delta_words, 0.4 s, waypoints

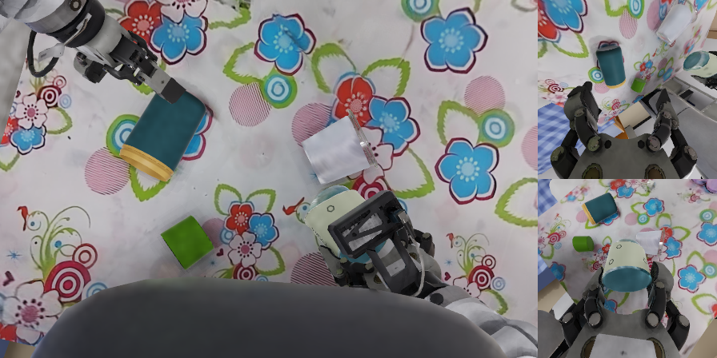R 93 887 129, -46 62 64, 83 5 55, 75. L -140 869 299, 42 88 -22, 75 -47 -46, 98. Camera 1025, 0 98 21, 100 0 0

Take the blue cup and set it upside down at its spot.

R right 52 down 36 near 28 tipnear 20 ccw 2 tipright 16 close 41 L left 11 down 22 away 13 tipaway 4 ccw 1 tipleft 17 open 1
